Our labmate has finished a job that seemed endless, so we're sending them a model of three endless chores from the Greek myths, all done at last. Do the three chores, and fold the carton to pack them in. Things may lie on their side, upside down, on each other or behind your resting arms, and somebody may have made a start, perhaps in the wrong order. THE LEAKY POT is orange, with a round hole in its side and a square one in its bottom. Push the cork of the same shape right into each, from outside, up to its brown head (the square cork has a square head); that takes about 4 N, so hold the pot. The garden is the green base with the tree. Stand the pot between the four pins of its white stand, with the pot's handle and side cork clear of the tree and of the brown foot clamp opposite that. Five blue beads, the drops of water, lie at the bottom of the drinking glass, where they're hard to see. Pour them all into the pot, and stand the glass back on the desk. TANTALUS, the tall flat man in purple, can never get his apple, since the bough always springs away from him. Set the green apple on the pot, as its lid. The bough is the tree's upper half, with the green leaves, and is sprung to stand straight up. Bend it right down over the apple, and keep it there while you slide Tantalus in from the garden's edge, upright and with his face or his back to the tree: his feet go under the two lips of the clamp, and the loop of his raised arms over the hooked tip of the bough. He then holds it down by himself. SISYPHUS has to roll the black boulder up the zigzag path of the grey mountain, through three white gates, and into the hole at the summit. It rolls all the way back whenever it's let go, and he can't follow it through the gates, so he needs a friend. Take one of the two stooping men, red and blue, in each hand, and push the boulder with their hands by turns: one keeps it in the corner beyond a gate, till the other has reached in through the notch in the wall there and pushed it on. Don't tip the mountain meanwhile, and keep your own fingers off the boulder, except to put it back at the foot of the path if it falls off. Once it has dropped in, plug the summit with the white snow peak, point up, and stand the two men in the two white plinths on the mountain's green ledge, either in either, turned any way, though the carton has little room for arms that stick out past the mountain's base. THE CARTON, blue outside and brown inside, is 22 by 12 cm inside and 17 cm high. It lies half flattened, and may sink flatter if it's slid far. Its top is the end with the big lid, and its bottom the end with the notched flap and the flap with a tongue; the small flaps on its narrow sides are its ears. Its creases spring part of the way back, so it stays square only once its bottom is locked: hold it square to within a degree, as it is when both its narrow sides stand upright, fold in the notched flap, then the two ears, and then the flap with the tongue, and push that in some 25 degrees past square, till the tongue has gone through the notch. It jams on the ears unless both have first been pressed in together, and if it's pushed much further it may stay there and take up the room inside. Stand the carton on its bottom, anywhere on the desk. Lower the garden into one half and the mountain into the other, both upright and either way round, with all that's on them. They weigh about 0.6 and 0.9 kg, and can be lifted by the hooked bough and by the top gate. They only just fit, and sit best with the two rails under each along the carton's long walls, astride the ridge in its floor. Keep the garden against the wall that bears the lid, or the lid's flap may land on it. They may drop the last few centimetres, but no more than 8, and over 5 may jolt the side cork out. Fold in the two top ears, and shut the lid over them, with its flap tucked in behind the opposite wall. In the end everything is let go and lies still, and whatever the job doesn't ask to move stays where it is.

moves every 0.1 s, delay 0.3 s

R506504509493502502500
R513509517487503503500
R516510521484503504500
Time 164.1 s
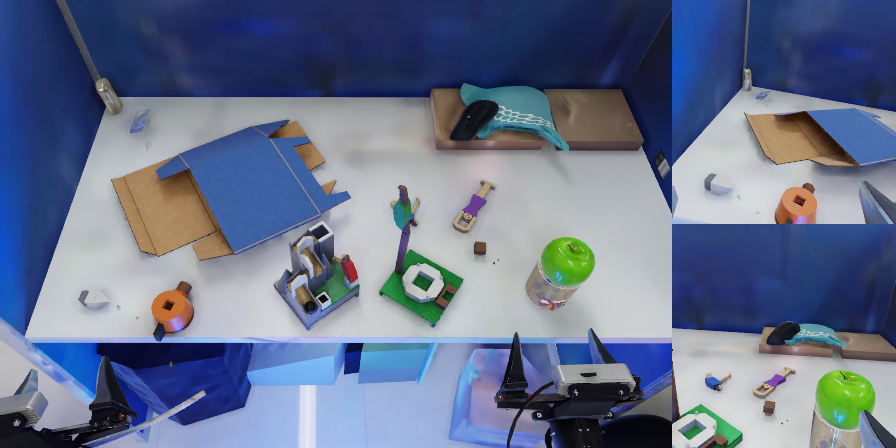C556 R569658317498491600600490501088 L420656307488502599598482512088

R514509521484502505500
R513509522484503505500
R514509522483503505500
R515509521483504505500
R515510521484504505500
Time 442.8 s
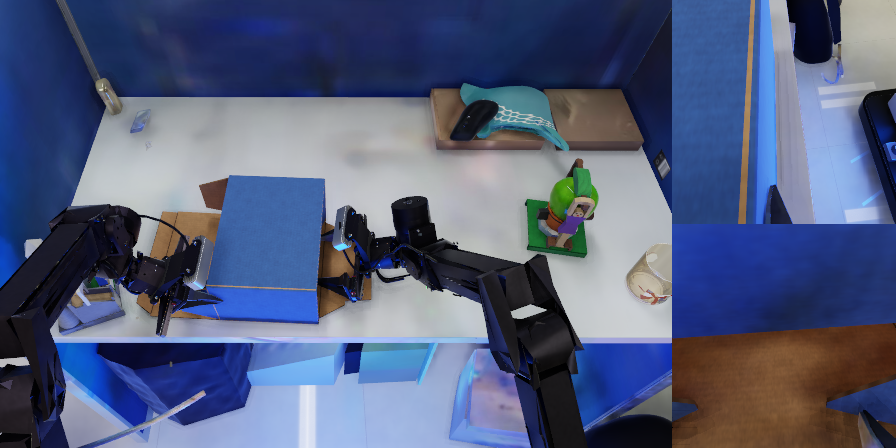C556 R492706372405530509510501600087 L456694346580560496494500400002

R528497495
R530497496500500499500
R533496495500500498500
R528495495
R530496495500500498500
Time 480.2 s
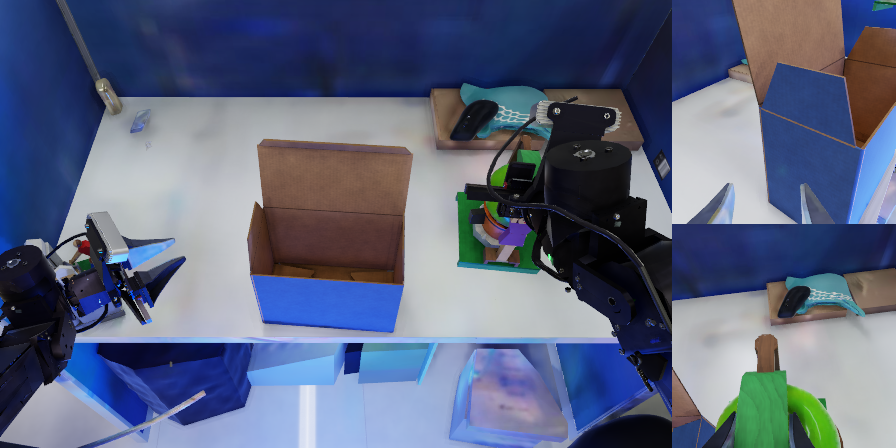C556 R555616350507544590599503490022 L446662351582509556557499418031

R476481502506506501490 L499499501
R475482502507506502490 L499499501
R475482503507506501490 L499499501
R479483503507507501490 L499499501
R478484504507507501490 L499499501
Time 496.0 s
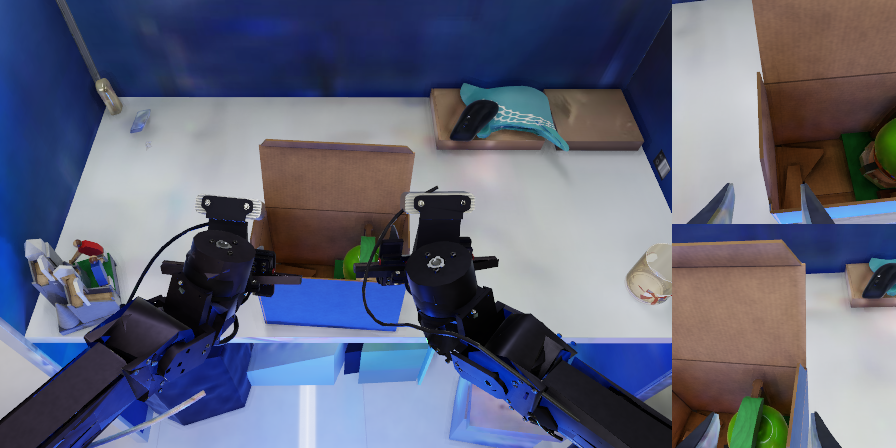C556 R524642346488537592599508510042 L472653346512556582599499486031

R515523490504474499500 L497512517
R513524491504474499500 L491505509
R510528492504473500500 L484500505
R509529492504473501500 L480500504
R507531493504473502500 L480501504
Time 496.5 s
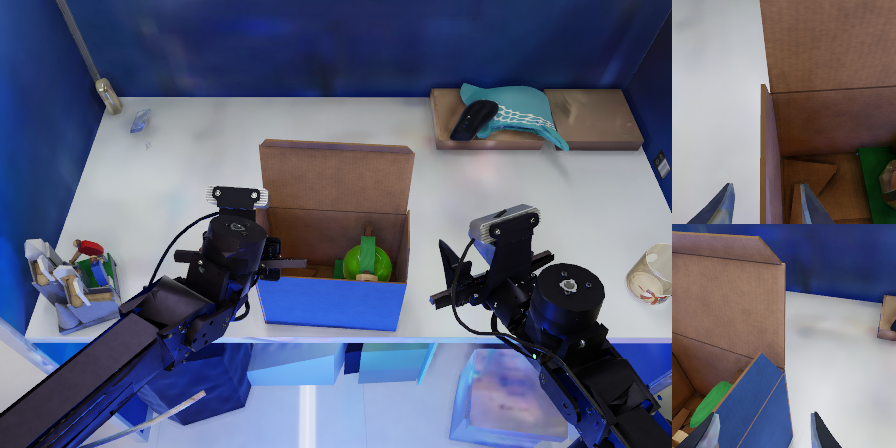C556 R539645345460524588591506540042 L472661355508558581600500491031

R507531494505473502500 L478502504
R507532494505474502500 L477504504
R508531493505474502500 L477505504
R502522491502482502500 L484503503
R496512490499489502500 L491501503
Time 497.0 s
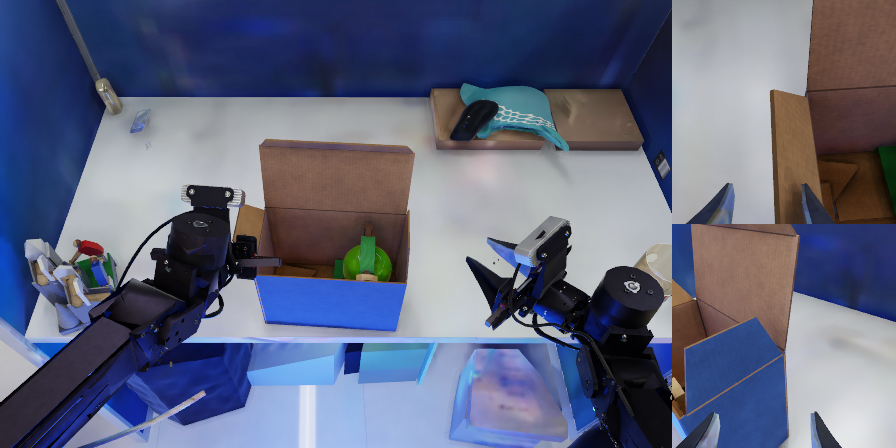C556 R549655346430512571571500570042 L463662356510558581599498489032

R494508491497494502500 L496490492
R494512492494495502500 L497481482
R495513493493496502500 L488477478500496501500
R495513493493496502500 L481480479500495500500
R495512493494496502500 L469491487499493500500
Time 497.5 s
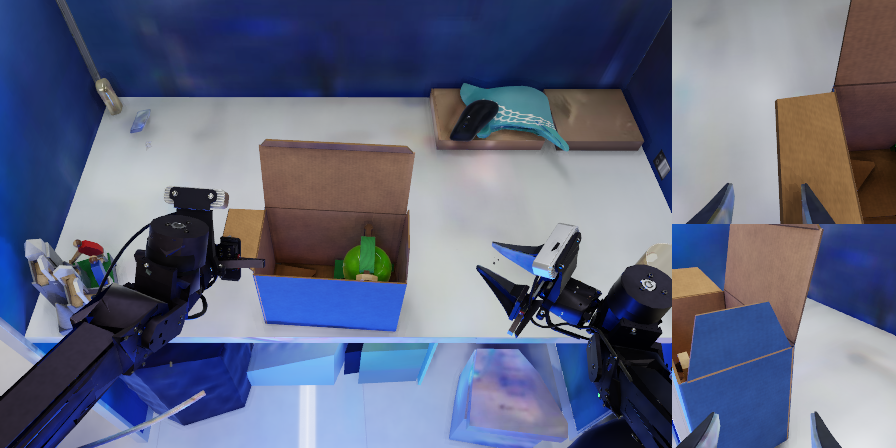C556 R552658346420506560560494580042 L459662356509558581599499490032

R495512493494496502500 L461499495499491500500
R495512493494496502500 L464506498499492501500
R495512493494496502500 L466505498499493501500
R496512493494496502500 L465503498499494500500
R495512493494496502500 L466502498500494500500
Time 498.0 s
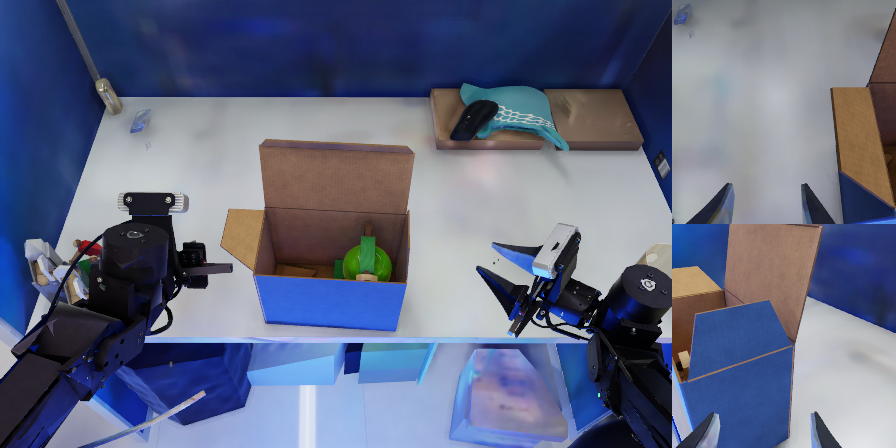C556 R552659345420506560560494580042 L447654348501557582600499499032

R496510495495497502500 L467504498499494500500
R497510496495497502500 L465504499499494501500
R497509496495497501500 L467504499500494501500
R497508495496497501500 L468507500500495501500
R497508495496497501500 L467510502500495500500
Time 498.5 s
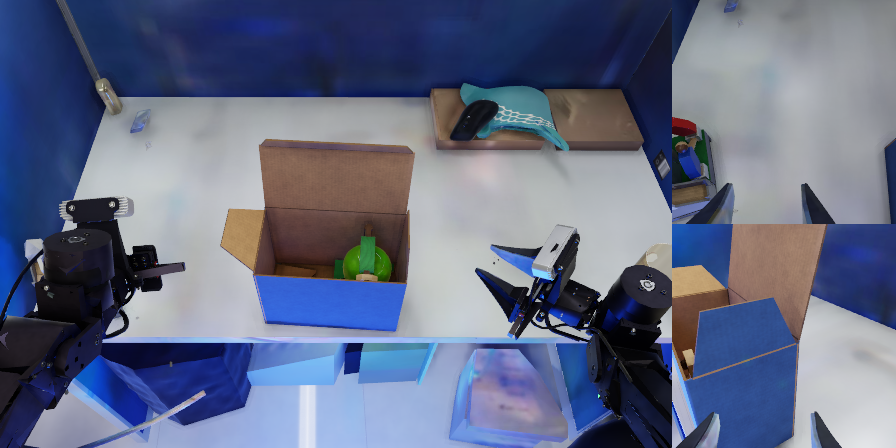C556 R552659345420507559559495581042 L430655346492558581599499511032

R497507495496497502500 L470509502500495500500
R497507495496497502500 L472512503501495500500
R496507495496497501500 L470516505501495500500
R496508495496497501500 L475515506500496500500
R497508496496498502500 L475515506501496501500
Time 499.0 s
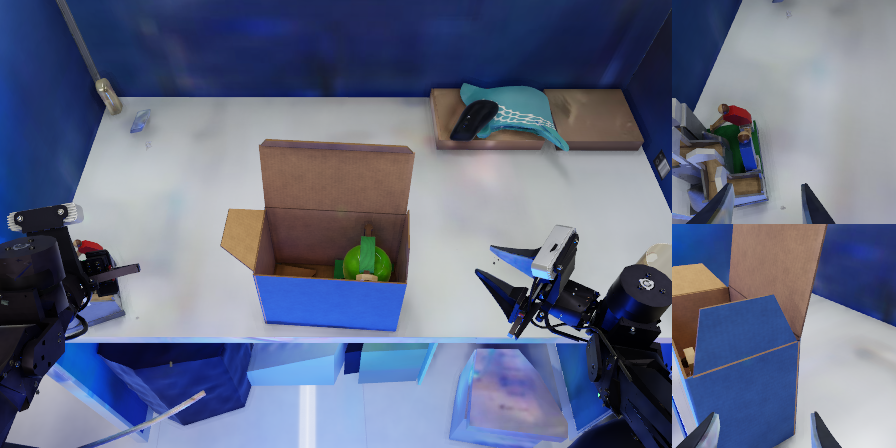C556 R552660345419507559558496581042 L414658345483558579598499521032

R497507496496498502500 L475516506501496501500
R497508496496498501500 L475516505500496500500
R497508496496498501500 L486508504
R497508496496498502500 L489507504501499500500
R498508496496498502500 L489508504501498501500
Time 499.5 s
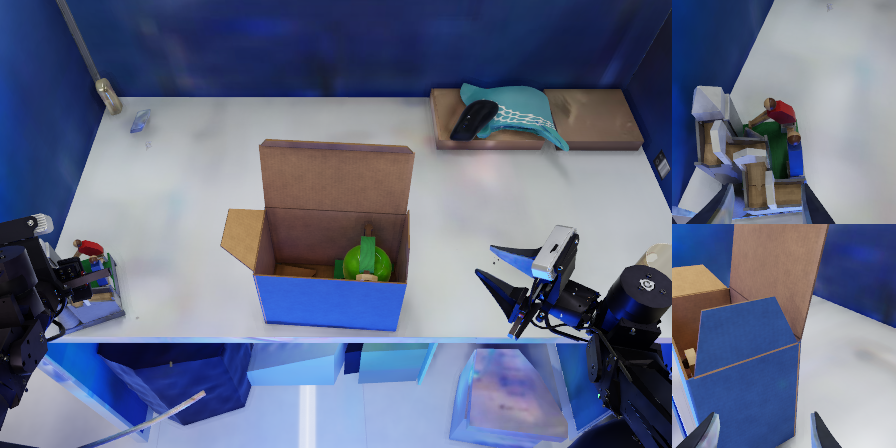C556 R552660345419507559558496581042 L400666346476559577595500530032

R498508496496498501500 L488510503
R497509496496497501500 L489507503501498501500
R497509496495497501500 L491505503
R498508497496498501500 L493505503
R497508496496498502500 L494505502500499500500
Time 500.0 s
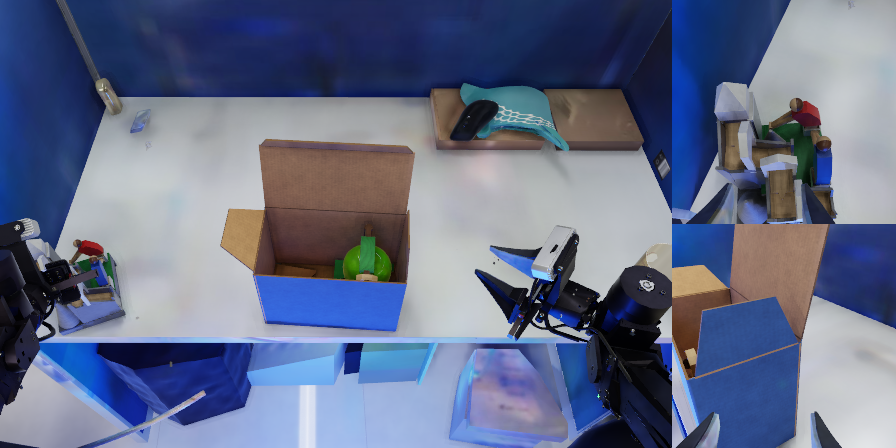C556 R552660345419507559558496581042 L395670347473558577594500533032

R497507496496498502500 L493506502
R497508496496498502500 L493506502
R498508496496498501500 L495504502
R498508496496498501500 L499502501
R497508496495497501500
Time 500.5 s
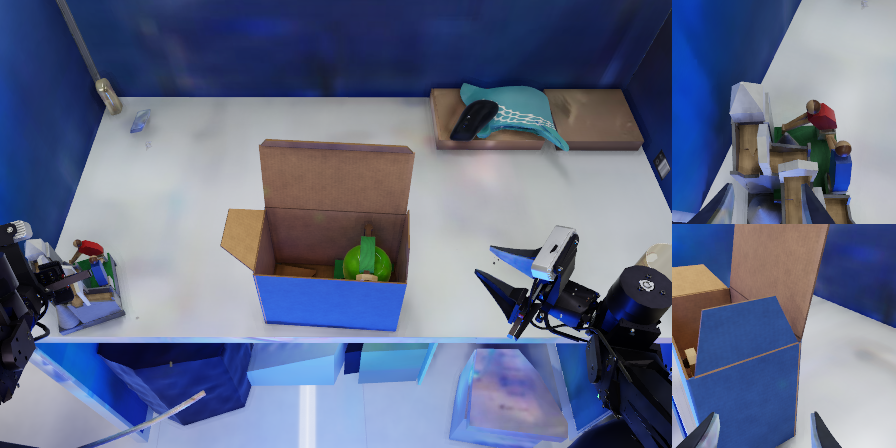C556 R552660345419507559558496581042 L391672348471558576594500535032

R497508496496497502500
R497507496496498502500
R497507496496498501500
R497508496496498501500
R498508496496498501500
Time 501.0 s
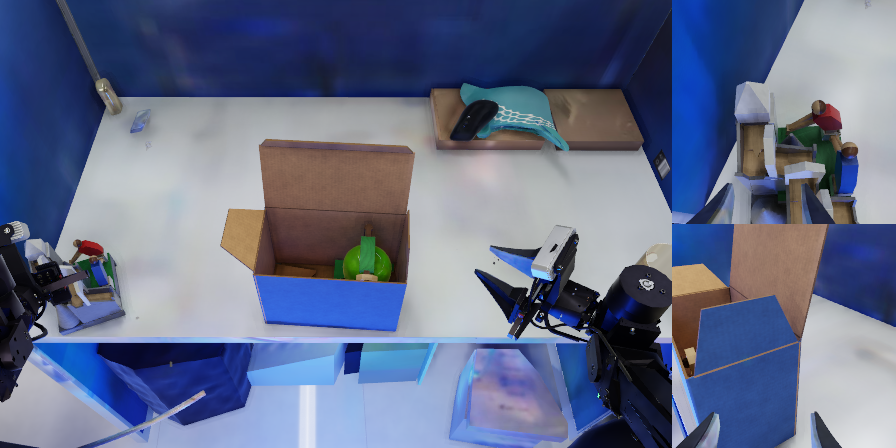C556 R552660345419507559558496581042 L390672348471558576594500535032

R498508496496498501500
R497508496496497502500
R497508496496497502500
R497507497496498501500
R497507496496498501500
R498508496496498501500
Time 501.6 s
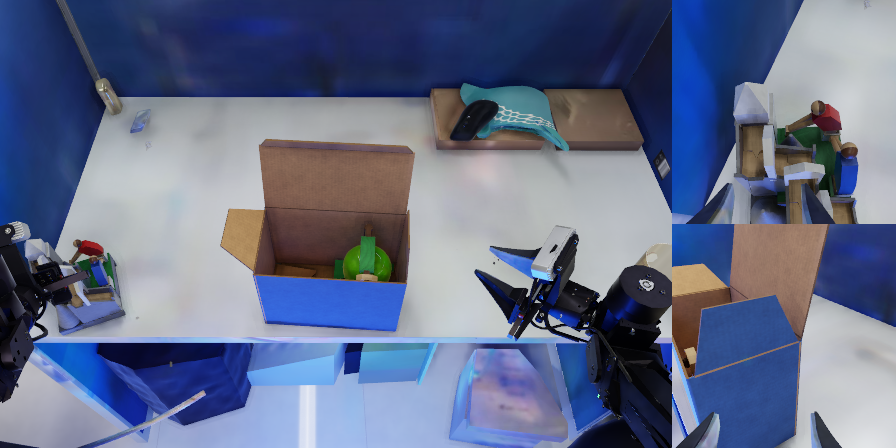C556 R552660345419507559558496581042 L390672348471558576594500535032

R498508496496498502500
R497507496496497502500
R497508496496497501500
R497508496496498501500
R497508496496498501500
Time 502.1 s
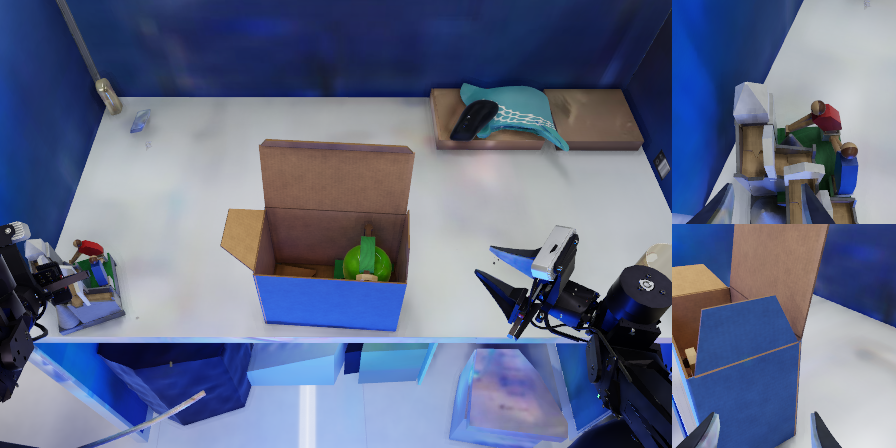C556 R552660345419507559558496581042 L390672348472558576594500535032

R497507496496498502500
R497508496496498502500
R498508496496498501500
R498508496496498501500
R497508496495497501500
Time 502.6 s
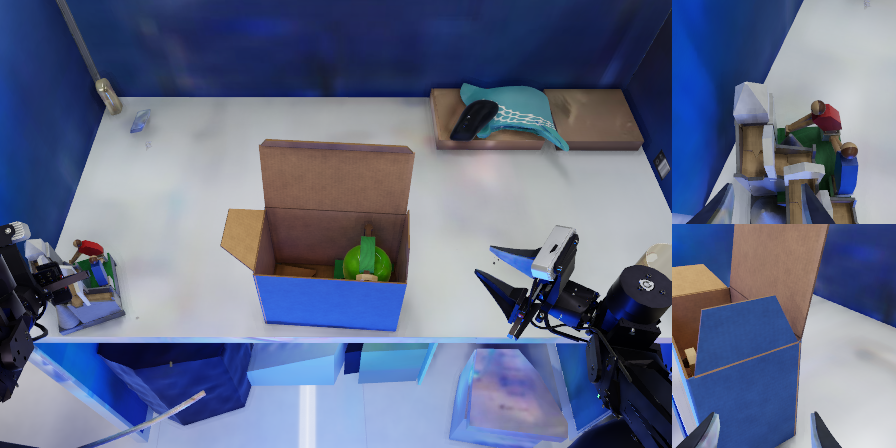C556 R552660345419507559558496581042 L390672348472558576594500535032

R497507496496497501500
R497507496496498502500
R497507496496498502500
R498507496496498501500
R498508496496498501500
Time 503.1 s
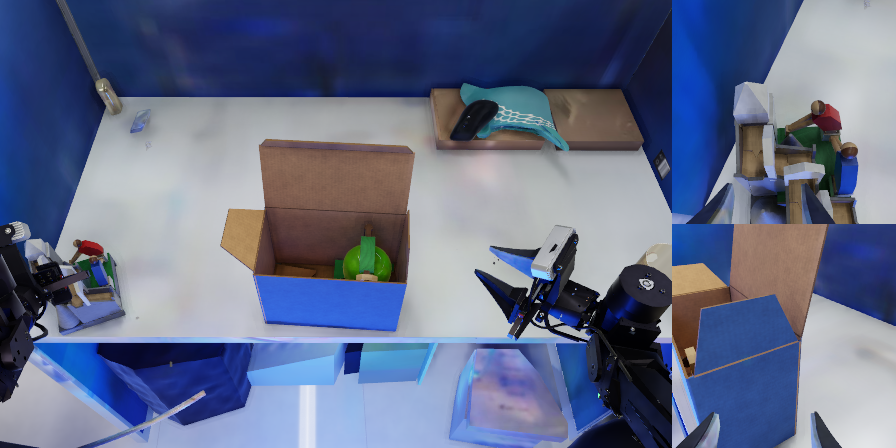C556 R552660345419507558558496581042 L390672348472558576594500535032

R497508496496498501500
R497507496496497502500
R497507496496498502500
R497507497497498501500 L497507508500499500488
R498508496496498501500 L494512514500499500488
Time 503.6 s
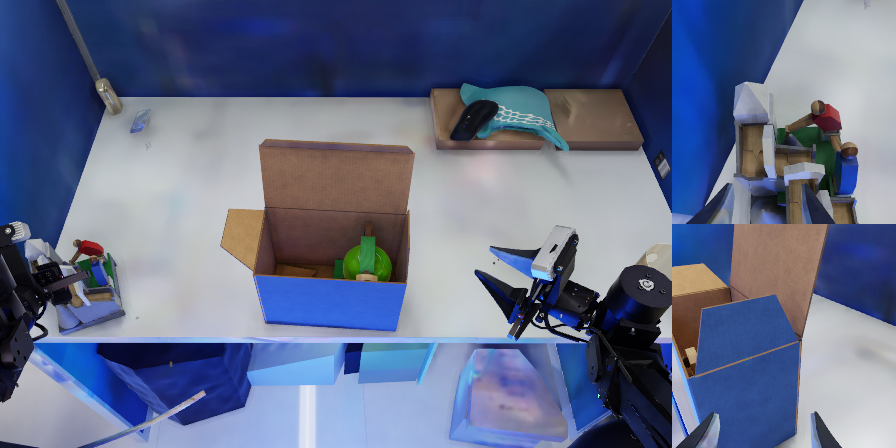C556 R552660345419507558558496581042 L390672348472558576594500535032

R498508496496498501500 L495509511501499500493
R497508496496497501500 L495502511
R497508496496497501500 L495502511
R497508497496498502500 L496505510
R497508496496498502500 L497501508
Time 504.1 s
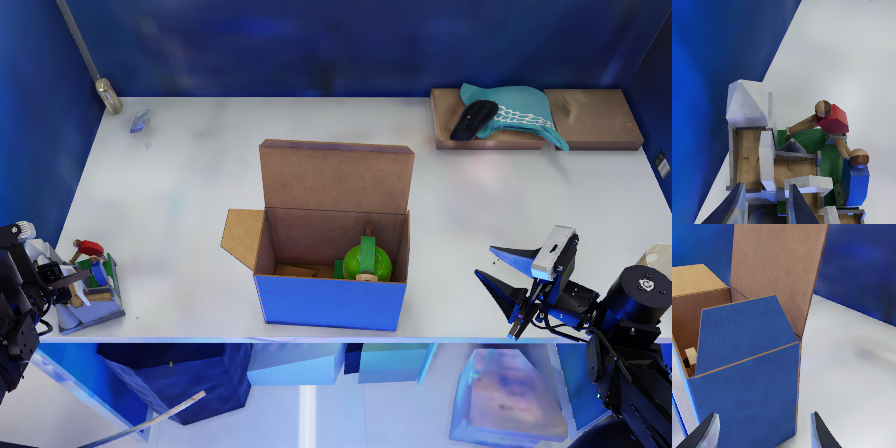C556 R552660345419507558558496581042 L389677351471559576594500535021

R498507496496498502500 L497500508
R498508496496498501500 L497500507
R497508496496498501500 L497501507
R497508496496498501500 L498500508
R497508496496498502500 L498500507
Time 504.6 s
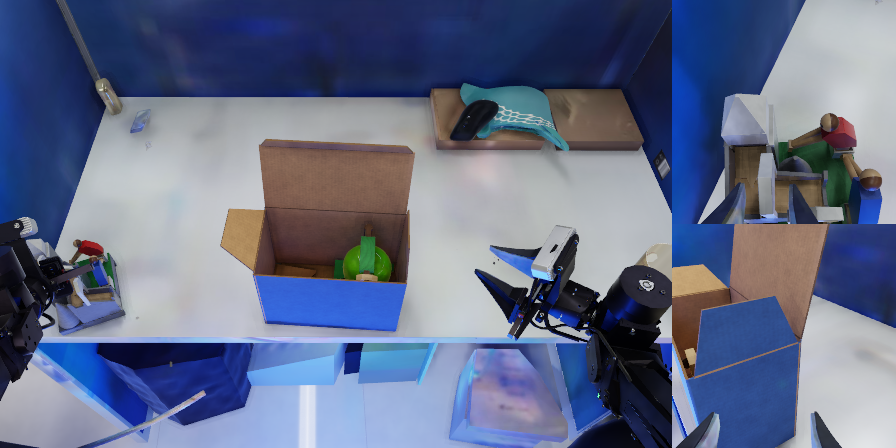C556 R552660345419507559558496581042 L387680355471558576593500536021

R498508496496498502500 L499498504501499500479
R498508496496498501500 L500498502501499500479
R497509496495497501500 L500498501501499500492
R497509496495497501500 L499497501501499500495
R497507497496498502500 L499497501501499500495
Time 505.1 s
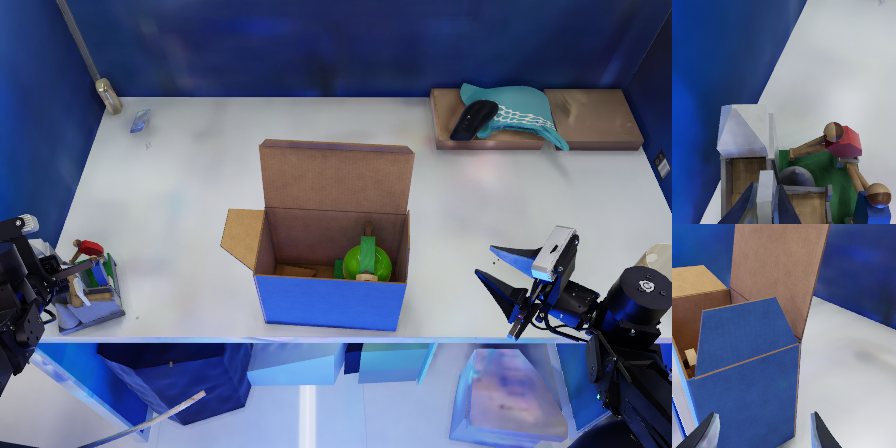C556 R552659345419506559558495581042 L386681357471558576593500536008

R497507496496498502500 L499497501501499500495
R498508496496498501500 L499498501
R498509496496498501500 L499498501
R497509496496498502500 L499498501
R497508496496497502500 L500498501
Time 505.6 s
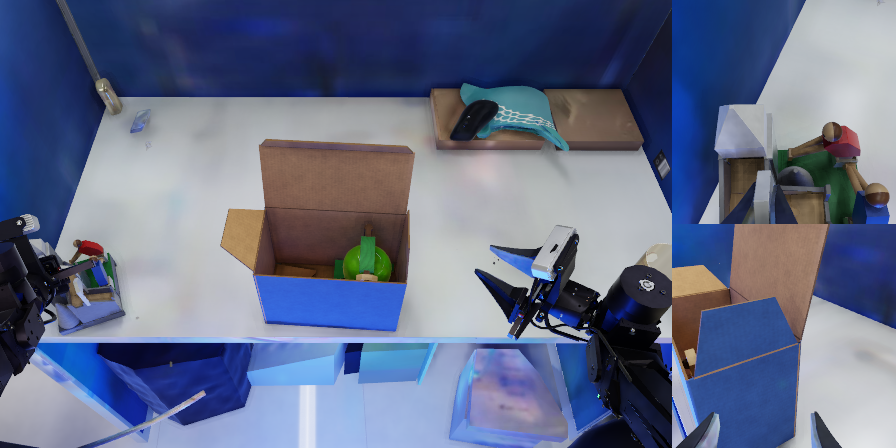C556 R552660345419507559558496581042 L387681357471558576593500536006

R497508496496497501500 L499497501
R497508496495498501500 L499498501
R497507496495498501500 L499498501
R498507496496498501500 L499498501
R498507497496498501500 L499498501
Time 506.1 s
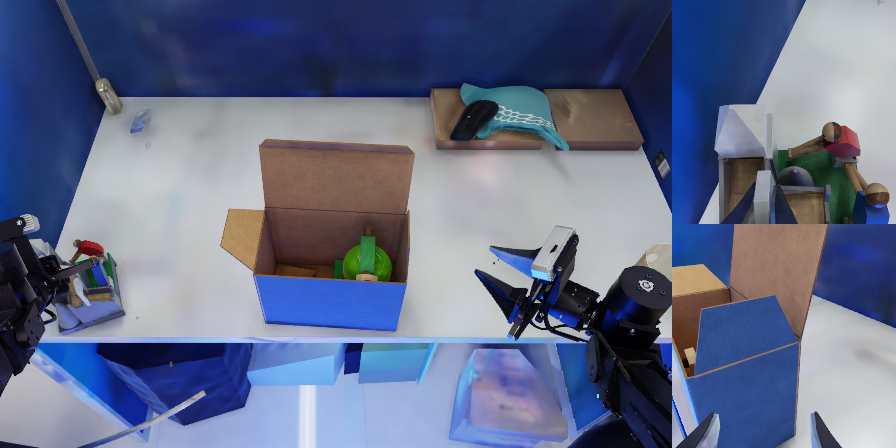C556 R552660345419506559558496581042 L387681357471558576593500536006

R497507496496498502500 L499498501
R497507496496498502500 L499498501
R498507496497498501500 L499498501
R498508497496498501500 L499498501
R497508496496498501500 L499498501
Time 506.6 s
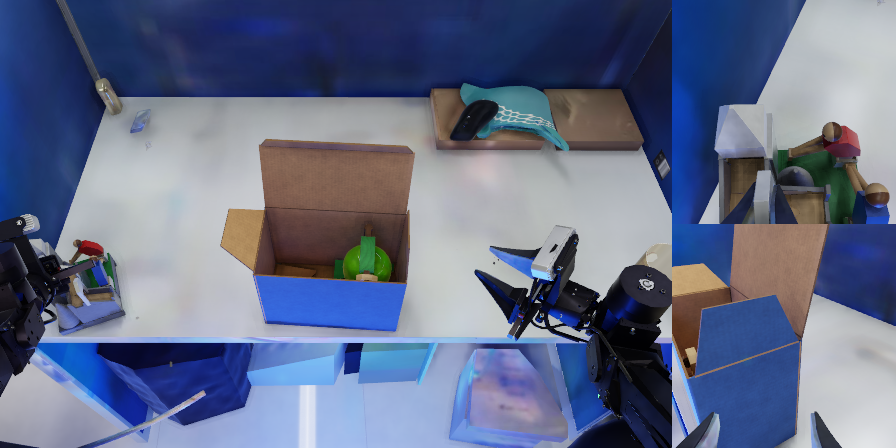C556 R552660345419507558558496581042 L387681357471558576593500536006

R497508496496497502500 L499498501
R498508497496498502500 L499498501
R498508497496498501500 L500498501
R497508496496498501500 L500498501
R497508496496497501500 L500498501
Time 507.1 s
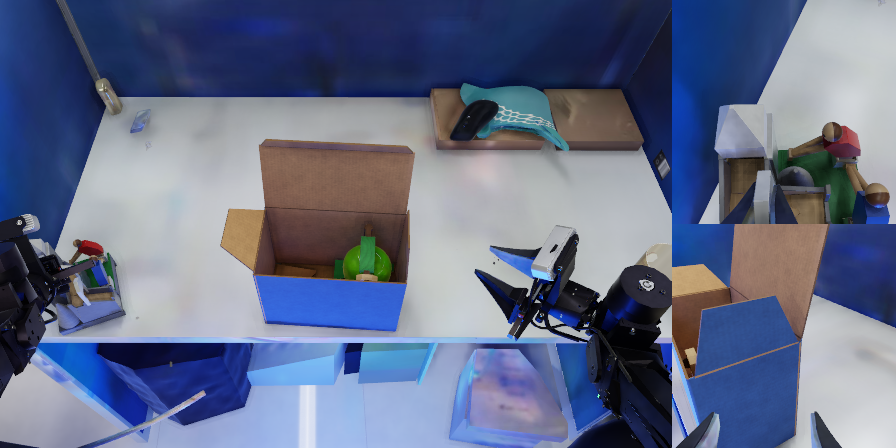C556 R552660345419507559558496581042 L387681357471558576593500536006

R497507496496497501500 L500498501
R497508496496498502500
R497508496496498502500 L500498501
R498508496496498502500
R498508496495498501500
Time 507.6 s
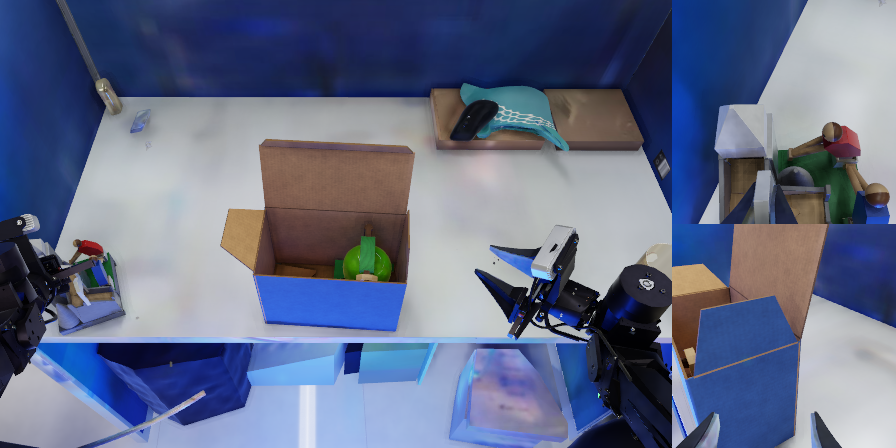C556 R552660345419507559558496581042 L386681357470558576593500536006

R497508496495498501500
R497508496496497501500
R498507496497498501500
R498507497496498501500
R497507497496498502500 L499485506505500501495
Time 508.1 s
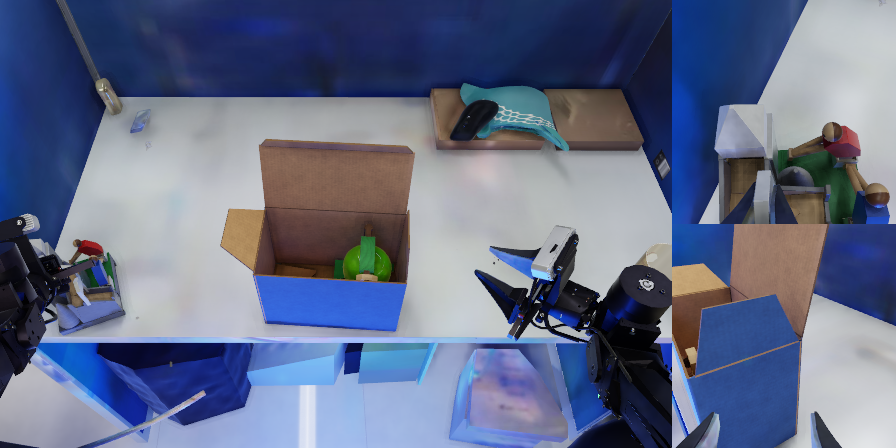C556 R552660345419507558558496581042 L386681357470558576593500536006

R497507496496497502500 L498471511510500502495
R497507496497498501500 L497459514513501503495
R497508496496498501500 L497447517516501505495
R497508496496498501500 L498437516516501505495
R498509496496498502500 L499431512514501504495
R498508496496498502500 L509428508512503504495
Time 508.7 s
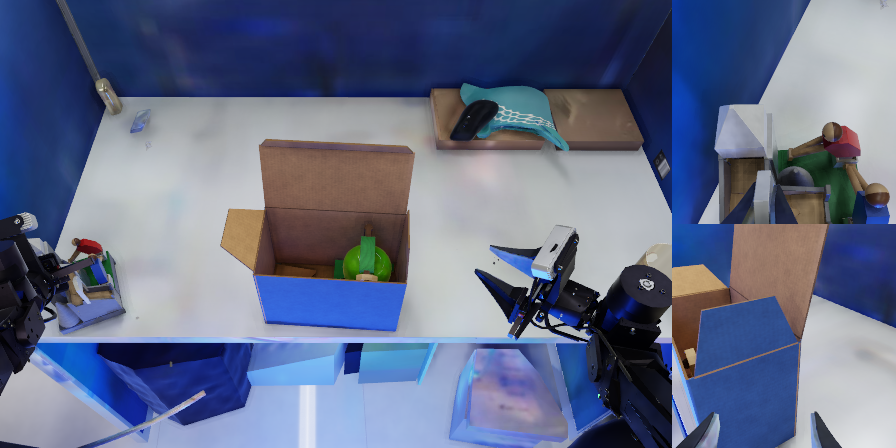C556 R552660345419507559558496581042 L386680358470558576593499538006

R497508496496497501500 L520430506510505503495
R497508496495497501500 L531431506509508502495
R497508496495498501500 L537432507509509502495
R497508496496498502500 L538431507510509502495
R498508496496498502500 L537430506510508502495
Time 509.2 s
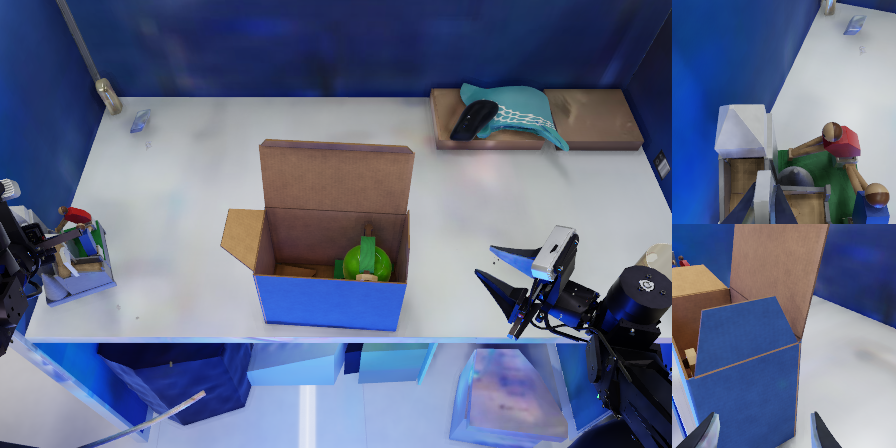C556 R552660345419507559558496581042 L389661360471553580594498535006

R498508496496498501500 L535430504510507502495
R497508496496498501500 L534431504510507502495
R497508496496498502500 L534434504509507501495
R497508496496498502500 L535437504508507500495
R498508496496498501500 L538441502508507500495
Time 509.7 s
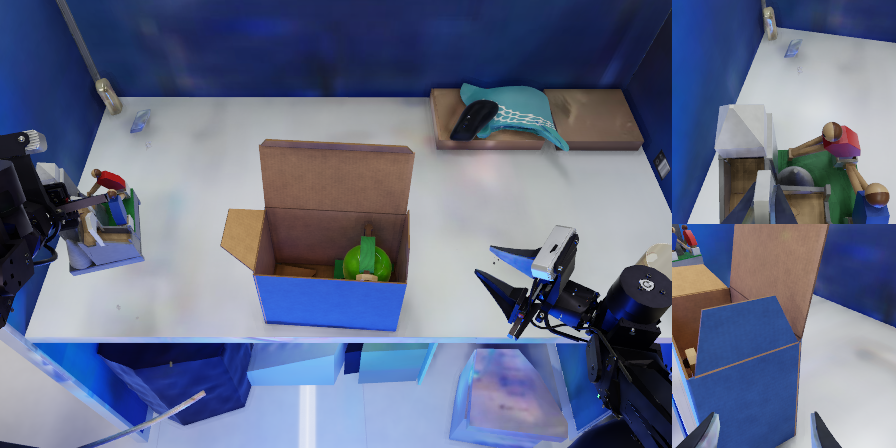C556 R552660345419507559558496581042 L408640362483552584598497522006

R498509497496498501500 L540444501508507500495
R497508497496497501500 L539453500508506500495
R497508496496497501500 L536461498508505499495
R498508496496498501500 L528467498508503499495
R498508496496498502500 L528471498508502499495
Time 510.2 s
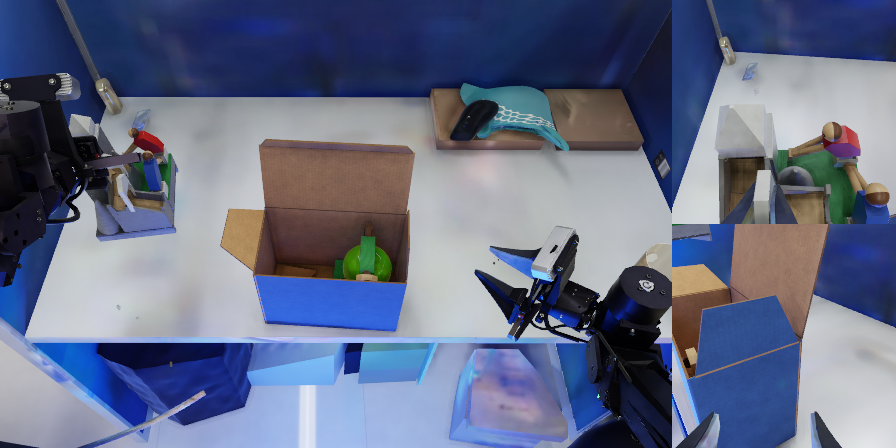C556 R552660345419507559558496581042 L426622364493552585599497510006

R497508496496498502500 L531471498509502499495
R497508496496498502500 L528472498509502499495
R497508496495498501500 L530473497509503498495
R497508496495497501500 L532474497509502498495
R498508496496498501500 L527474498509501498495
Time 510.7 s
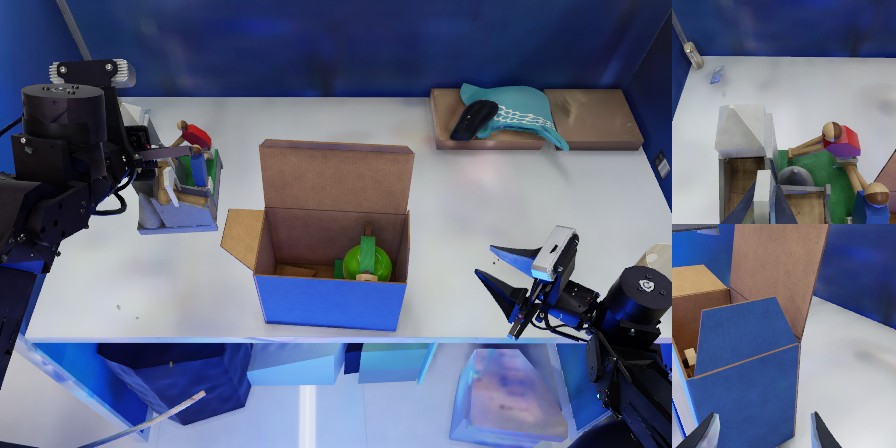C556 R552660345419506559558495581042 L443618363500553585600497503006

R498508496496498502500 L529475498509501497495
R497508496496498502500 L530475497509501497495
R497508496496497501500 L525475497509500497495
R497508497496498501500 L527479498509500496495
R497508497496498502500 L526483498509499497495
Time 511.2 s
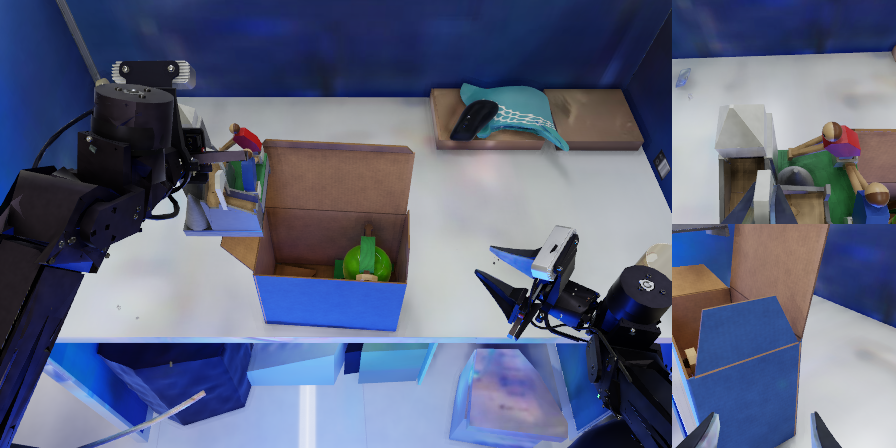C556 R552660345419507559558496581042 L459617362505553585600496496006

R498508497496498502500 L517482500509498497495
R498508496496498501500 L514484502509497496495
R497509496495498501500 L512486503509496496495
R497509496495497501500 L509487505510496497495
R498508496496498502500 L505483504509497496495
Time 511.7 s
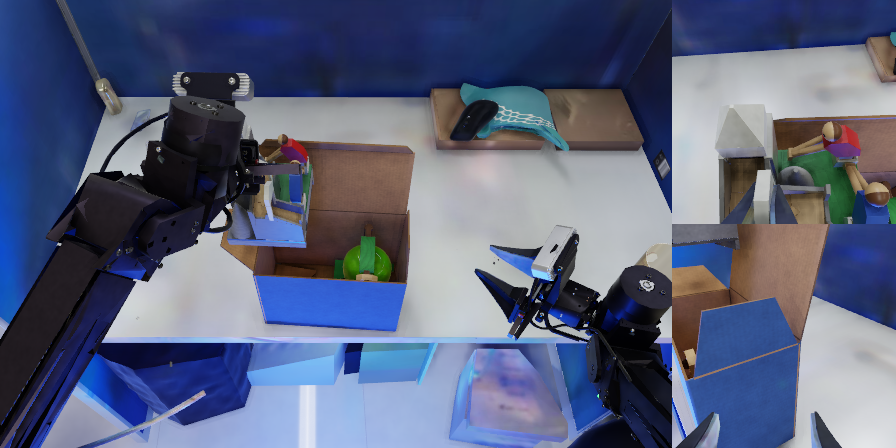C556 R552659345419506559558495581042 L474620360510554584600496491006

R498507496496498502500 L504480503509497496495
R497508496496498501500 L503478503510497496495
R497508496496497501500 L504480503510497496495
R497508496496498501500 L503481503509497496495
R497507497496498502500 L502479503509496496495
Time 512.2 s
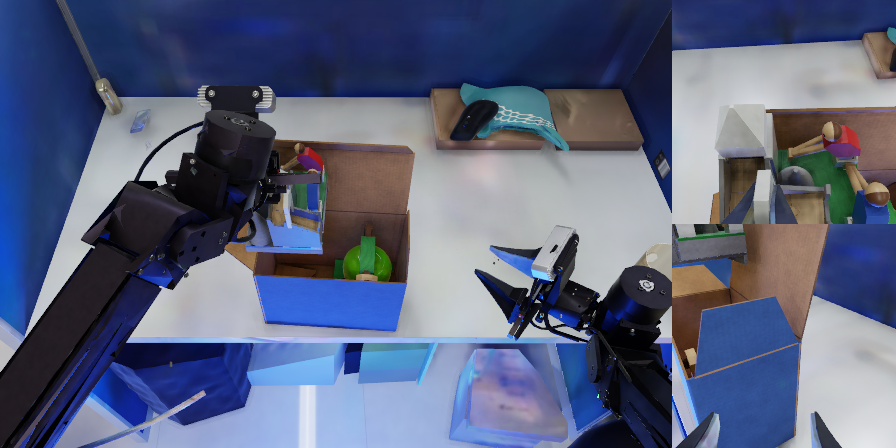C556 R552660345419507559558496581042 L478624360509554584600496492006

R498508496496498502500 L501478504510496496495
R498508496496498501500 L501480505510496496495
R497508496495497501500 L500479504509496497495
R497508496495497501500 L498475503509496497495
R497507496496498502500 L496474504509496496495
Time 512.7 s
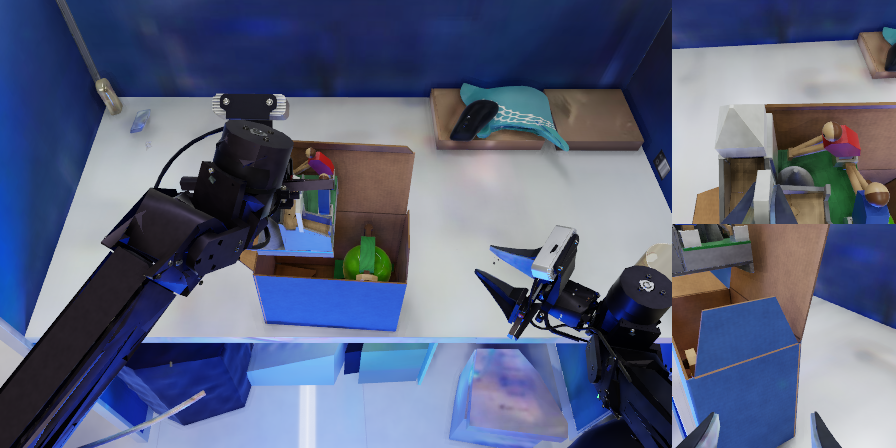C556 R552660345419506559558495581042 L482626360509554584600495492006

R497508496496498502500 L494473503509497496495
R497508496496498501500 L493473503509497497495
R497508496496498501500 L494473503509497497495
R498508496496498501500 L494473503509497497495
R498507496496498501500 L494473503509497497495
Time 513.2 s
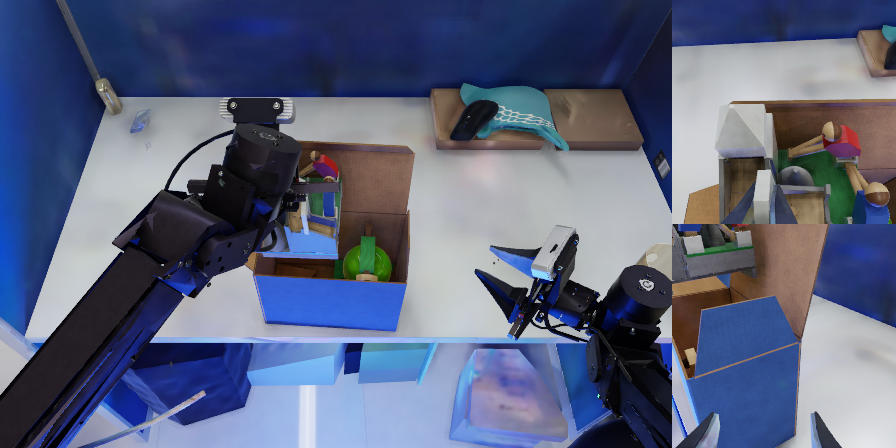C556 R552660345419507559558496581042 L483628360509554584600495493006

R497507496496498502500 L494473503509497497495
R497507496496497502500 L494473503509497497495
R498507496497497501500 L494475503508497497495
R498508497496498501500 L495481501506498497495
R497508496496498501500 L498489500504499498495
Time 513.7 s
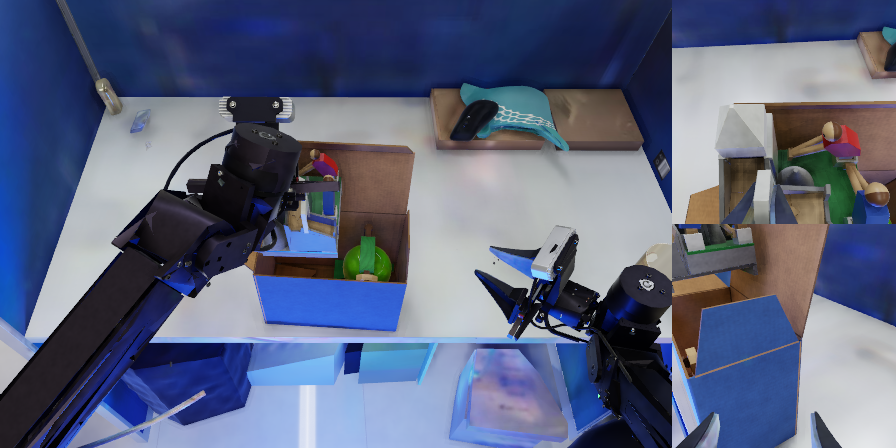C556 R552660345419507558558496581042 L483627360509553584600495493006

R497508496496498502500 L500496500
R497508496496497502500
R497508496496497501500
R497508496496498501500 L500497500
R497507496496498502500 L500497500
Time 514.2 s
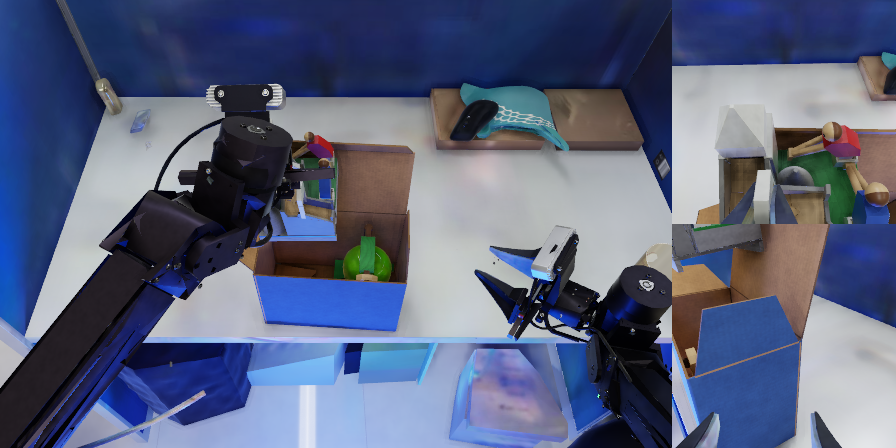C556 R552660345419507558558496581042 L481622361508547588600493495006

R497507496496498502500 L500498500
R497508496496498501500 L500498500
R498508496495498501500 L500498500
R498508496495498501500 L500497499
R497508496496498501500 L500497499
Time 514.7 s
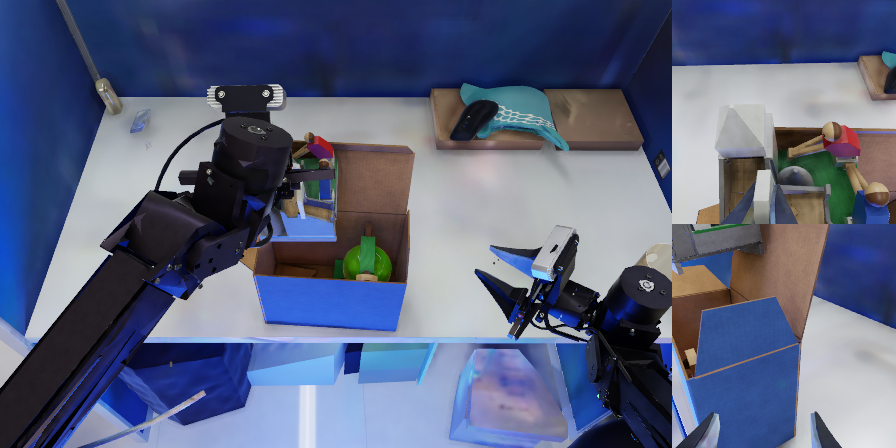C556 R552660345419506558558496581042 L481622361508547588600493495006

R497507496497497502500 L500497500
R498507497497498502500 L501498500
R498508497496498501500
R497509496495498501500
R497508496495497501500
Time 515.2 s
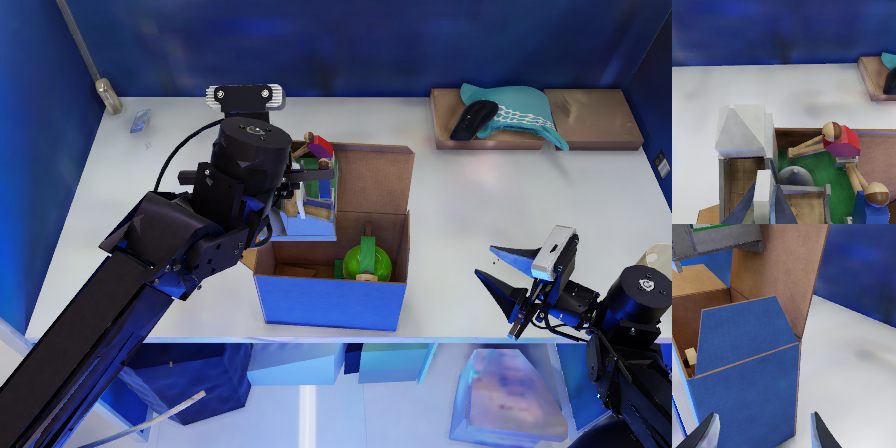C556 R552660345419507559558496581042 L481622361508547588600493495006

R497507496496498501500
R497507496496498502500
R498508496496498502500
R498508496496498502500
R497508496496498501500
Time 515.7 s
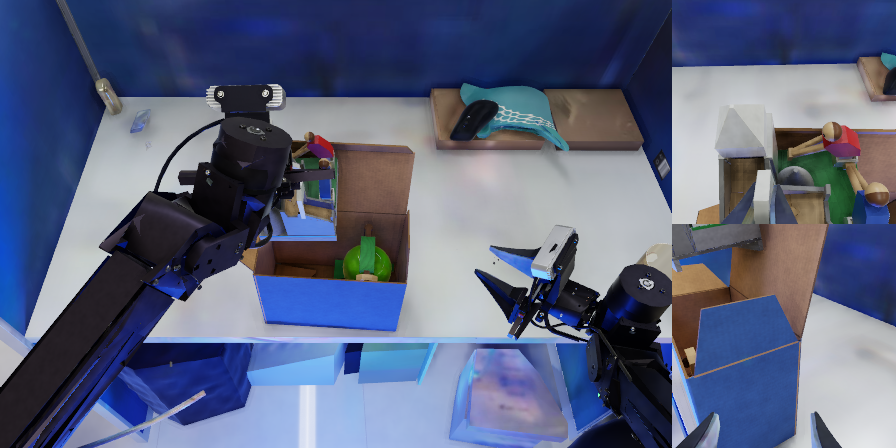C556 R552660345419507558558496581042 L482621361508547588600493495006

R497508496496498501500
R497509496496497501500 L501510501497501502495
R498508496496498501500 L502520501495501504495
R498508496496498502500 L503527501493502505495
R498508496496498502500 L503530501492502505495
